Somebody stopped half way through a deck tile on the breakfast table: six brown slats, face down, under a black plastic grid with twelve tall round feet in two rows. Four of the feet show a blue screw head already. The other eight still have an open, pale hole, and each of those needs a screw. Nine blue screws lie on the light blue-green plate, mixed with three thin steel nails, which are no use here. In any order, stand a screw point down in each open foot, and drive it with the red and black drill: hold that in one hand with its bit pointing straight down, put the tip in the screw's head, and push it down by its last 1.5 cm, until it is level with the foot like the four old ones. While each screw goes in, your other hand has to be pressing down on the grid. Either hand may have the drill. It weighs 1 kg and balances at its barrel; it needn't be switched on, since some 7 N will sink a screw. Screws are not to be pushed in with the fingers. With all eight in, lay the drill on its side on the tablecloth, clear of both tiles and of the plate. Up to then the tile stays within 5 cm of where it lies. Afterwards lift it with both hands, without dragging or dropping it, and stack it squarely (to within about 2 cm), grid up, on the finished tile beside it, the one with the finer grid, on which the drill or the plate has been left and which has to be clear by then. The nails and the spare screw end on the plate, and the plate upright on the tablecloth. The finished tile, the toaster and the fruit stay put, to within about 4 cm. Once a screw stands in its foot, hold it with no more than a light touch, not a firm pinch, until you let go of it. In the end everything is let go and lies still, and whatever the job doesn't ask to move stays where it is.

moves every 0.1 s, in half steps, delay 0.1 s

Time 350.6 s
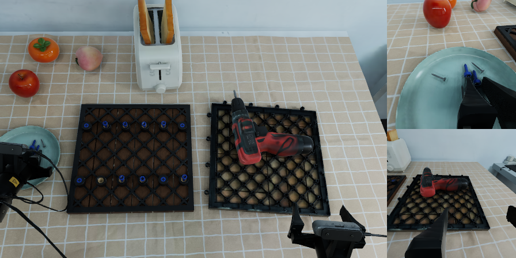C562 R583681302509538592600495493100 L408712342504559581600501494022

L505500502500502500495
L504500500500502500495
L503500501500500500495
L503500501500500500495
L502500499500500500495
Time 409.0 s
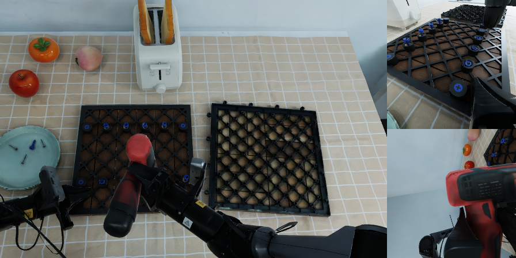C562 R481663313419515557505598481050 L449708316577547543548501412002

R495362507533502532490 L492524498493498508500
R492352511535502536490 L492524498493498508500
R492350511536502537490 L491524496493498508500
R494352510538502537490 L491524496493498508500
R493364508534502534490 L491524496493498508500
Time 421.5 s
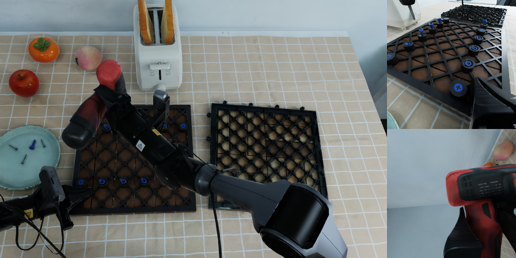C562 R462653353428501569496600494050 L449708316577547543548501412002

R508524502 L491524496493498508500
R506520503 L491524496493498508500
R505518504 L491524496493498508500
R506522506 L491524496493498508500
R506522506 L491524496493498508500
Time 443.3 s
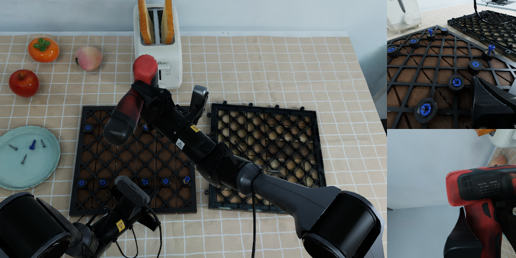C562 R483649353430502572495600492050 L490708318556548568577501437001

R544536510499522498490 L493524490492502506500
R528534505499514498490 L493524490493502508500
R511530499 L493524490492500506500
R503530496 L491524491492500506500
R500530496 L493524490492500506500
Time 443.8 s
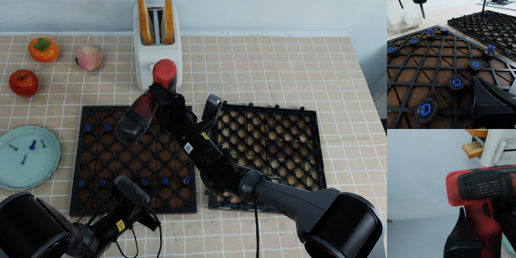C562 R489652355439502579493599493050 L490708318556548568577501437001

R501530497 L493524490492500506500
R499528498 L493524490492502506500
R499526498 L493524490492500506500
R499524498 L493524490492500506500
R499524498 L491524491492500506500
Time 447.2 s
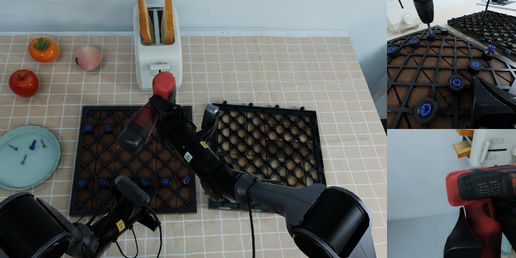C562 R489661354437505578496600491050 L490708318556548568577501437001

R507562501485502492490 L491524491492500506500
R507552501488502495490 L493524490492502506500
R508544502491502496490 L493524490492502506500
R506534503492502498490 L493524490492500506500
R506522503495502498490 L492524489492500506500
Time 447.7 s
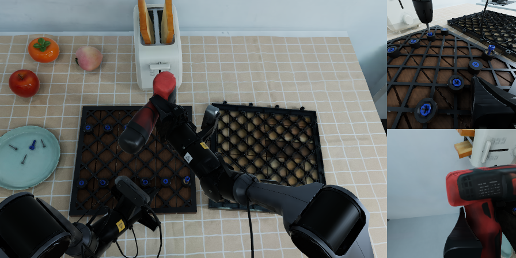C562 R489661354438503578495600492050 L490708318556548568577501437001

R506524503494502497490 L493524490492500506500
R505524504494502497490 L491524491492502506500
R505526504494502497490 L493524490492502506500
R505524504494502497490 L493524490492502506500
R505524504494502497490 L493524488493502508500
R505524504494502497490 L493524488492502506500
R505524504494502497490 L492524489492500506500
R504522503494502497490 L491524491492500506500
R504522503494502497490 L491524491492500506500
R504522503494502497490 L493524490492500506500
R504520503494502497490 L493524490492500506500
R504518503495502498490 L493524490492502506500
R503518501 L493524490492502506500
R503518501 L493524490492500506500
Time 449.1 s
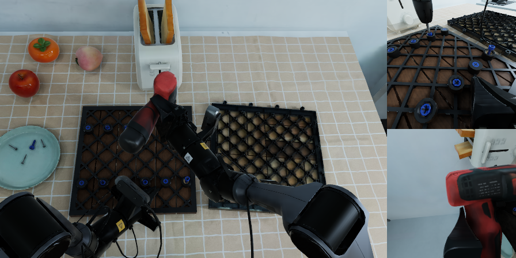C562 R489661354438502578494600493050 L490708318556548568577501437001

R503518501 L492524489492500506500
R500516500 L491524491492500506500
R500516500 L493524490492502506500
R500516500 L493524490492500506500
R500514500 L492524489492500506500
R500514500 L491524491492500506500
R500514500 L493524490492502506500
R502514499 L491524491492500506500
R502514499 L493524490492500506500
R502514499 L493524490492500506500
R500512500 L493524490492502506500
R500512500 L490524490493502508500
R500512500 L493524490492500506500
R500512500 L492524489492500506500
R500510500 L491524491492500506500
R500510500 L493524490492502506500
R500510500 L492524489492500506500
R500510500 L493524490492500506500
R500510500 L491524491492500506500
R500508500 L493524490492502506500
R502508499 L493522490492500506500
R500508500 L491524491492500506500
R500508500 L490524490492500506500
R502508499 L492524489492502506500
R500508500 L493522490492502506500
R500508500 L491524491492500506500
R497508499 L492524489492500506500
R495508498 L492524489492500506500
R495508496 L493524490492502506500
R497506495 L493524490492502506500
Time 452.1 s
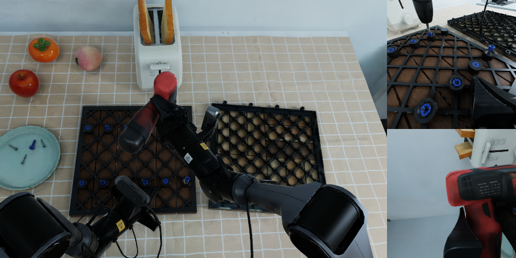C562 R489661354438502579494600493050 L490708318556547568577501437001

R500504496 L492524489493500508500
R504504498 L492524489493500508500
R505506502 L493524490492502506500
R505506504 L493524490492502506500
R503500505 L492524489492500506500
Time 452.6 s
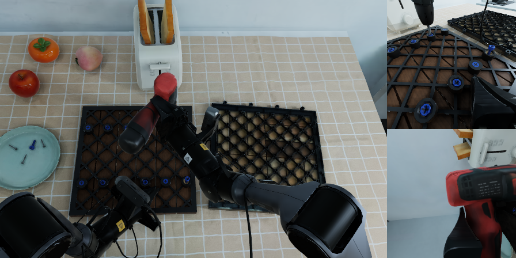C562 R489662354439503579494600492050 L490708318556547568577501437001

R501500506 L492524489492502506500
R496500505 L491524491492500506500
R493500504 L492524489492502506500
R492498502 L492524489492502506500
R492498498 L490524490492500506500
R495498496 L492524489492502506500
R500496496 L492524489492502506500
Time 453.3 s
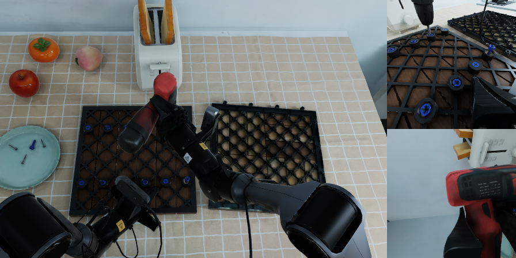C562 R489662354438503579494600492050 L490708318556547568577501437001

R501498497 L492524489492502506500
R500498500 L493524488492502506500
L493524488492502506500
L492524489492502506500
L492524489492500506500
L492524489492502506500
L492524489492502506500
L492524489492502506500
L492524489492502506500
L492524489492502506500
L492524489492502506500
L493524488492502506500
L492524489493502508500
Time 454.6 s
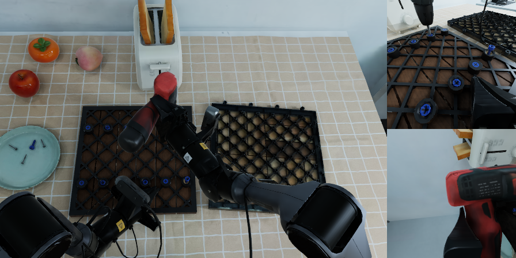C562 R489662354439503579494599492050 L490708318556547568577501436001

L492524489493502508500
L492524489492500506500
R501468497 L492524489492500506500
R501434497503500501490 L490524490492500506500
R501398497 L490524490492500506500
R501366497512500505490 L492524489492500506500
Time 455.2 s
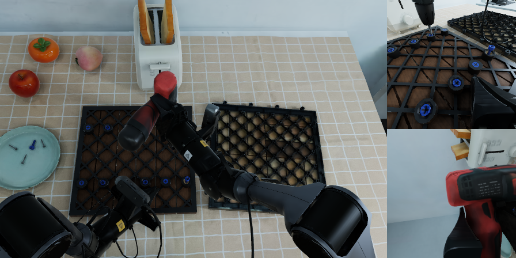C562 R489662355438508578496599487050 L490708318556547568577501436001

R503374496517500507490 L490524490492500506500
R499376498525502514490 L490524490492500506500
R495356503538502520490 L490524490492500506500
R496348505542502523490 L490524490490500507500
R495348503544500522490 L490524490492500506500
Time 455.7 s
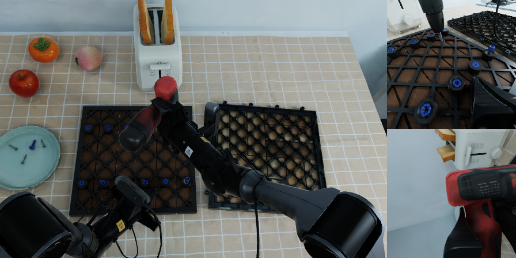C562 R490665354440523576504596474050 L490708318556547568577501436001

R495348503544500522490 L490524490492500506500
R495356503542502523490 L490524490492500506500
R497376504537502523490 L490524490490500507500
R500408504528502519490 L490524490492500506500
R502446504518502513490 L490524490492500506500
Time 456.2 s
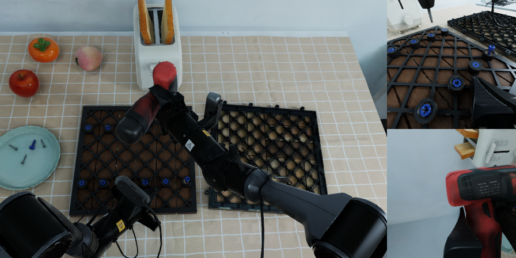C562 R490651355439511578499599486050 L490708318556547568577501436001

R504478498510500506490 L490524490493500508500
R505496493505498502490 L490524490491500509500
R513506473504492500490 L490524490490500507500
R521510455502488499490 L490524490490500507500
R529514432502482499490 L490524490490500507500
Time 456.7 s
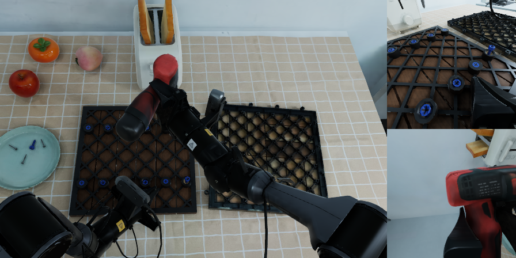C562 R490647352437504577496600492050 L490708318556547568577501436001

R538516423502478499490 L490524490492500506500
R544516417503476501490 L490524490492500506500
R545516415501474502490 L490524490492500506500
R544516413499474503490 L490524490490500507500
R542518414497474504490 L490524490490500507500
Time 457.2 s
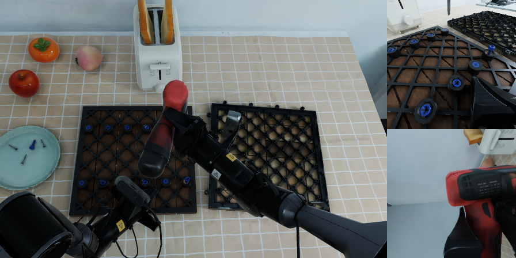C562 R499649334424504565499600494050 L490708318556547568577501436001

R542520414496476505490 L490524490492500506500
R543522416495476503490 L490524490493500508500
R538522427493480504490 L490524490493502508500
R531522440493484504490 L490524490490500507500
R522528465491492505490 L490524490490500507500
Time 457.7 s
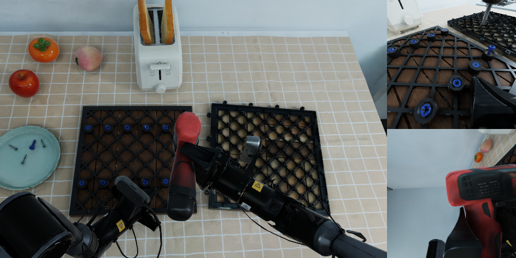C562 R506650318414503551500600495050 L490708318556547568577501436001

R517536484490498503490 L492524489490500507500
R512536501490502503490 L490524490492500506500
R509536509490506503490 L490524490490500507500
R507530512491506500490 L490524490490500507500
R508526514491506500490 L490524490492500506500
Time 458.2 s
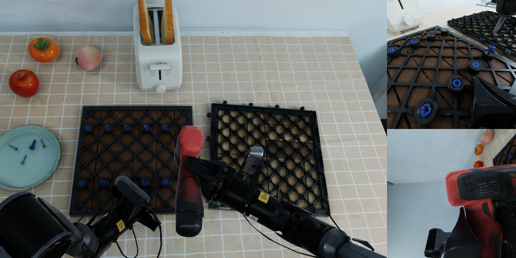C562 R507652313412501547499600495050 L490708318556547568577501436001

R508524514489506501490 L490524490493500508500
R508524514489506501490 L490524490491502509500
R508524514489506501490 L490524490490500507500
R509522513491508500490 L490524490490500507500
R508520511491506500490 L490524490490500507500
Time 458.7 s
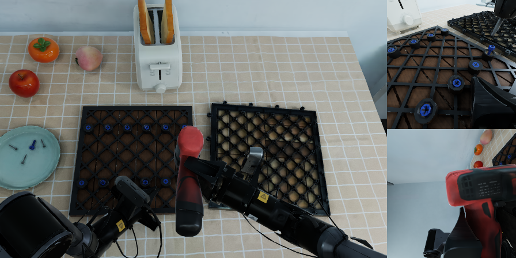C562 R507653313412501547499600494050 L490708318556547568577501436001

R506512508494506501490 L490524490492500506500
R503506505 L490524490492500506500
L490524490490500507500
L490524490490500507500
R498498496 L490524490490500507500
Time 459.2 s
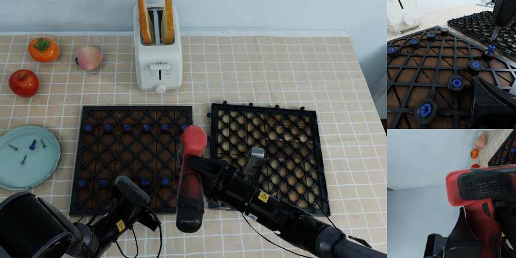C562 R508655315414503550498600491050 L490708318556547568577501436001

L490524490493502508500
R502502495 L490524490493500508500
R503506494 L492524489490500507500
R507510492 L490524490490500507500
R509514491 L490524490490500507500
R506516494 L490524490492500506500
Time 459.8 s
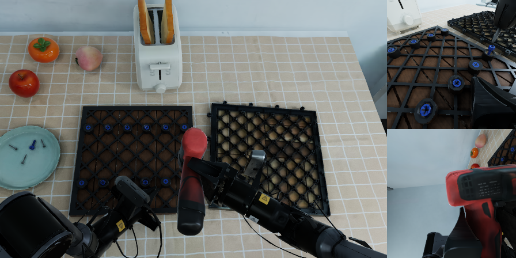C562 R509656314413503550498600491050 L490708318556547568577501436001

R504518498 L490524490492500506500
R504530503494502494490 L490524490490500507500
R506540503490504490490 L490524490490500507500
R514568504481506478490 L490524490492500506500
R518600504472508469490 L490524490493502508500
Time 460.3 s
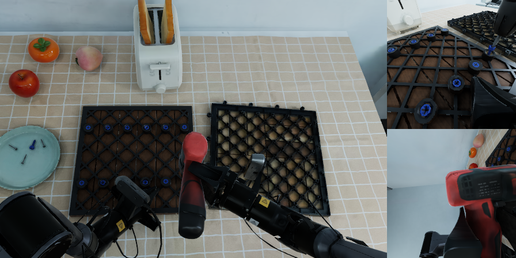C562 R509659313413503550498600491050 L490708318556547568577501436001

R517598502472506469490 L490524490491502509500
R519598501472506469490 L490524490490500507500
R518596499471506472490 L492524489490500507500
R518592499473506471490 L492524489490500507500
R517592498473506471490 L490524490492500506500
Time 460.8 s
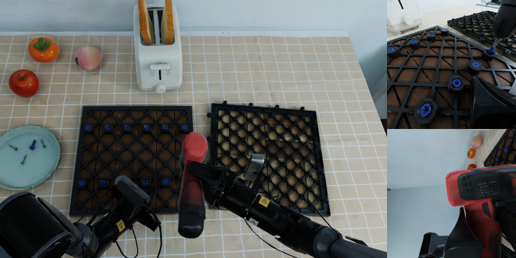C562 R509660313413505550500599490050 L490708318556547568577501436001

R516594496474506473490 L490524490492500506500
R513588495477504474490 L490524490490500507500
R512582496479504477490 L490524490490500507500
R511576494481502481490 L490524490490500507500
R509570495482502483490 L490524490493502508500
R508564494484502483490 L490524490493502508500
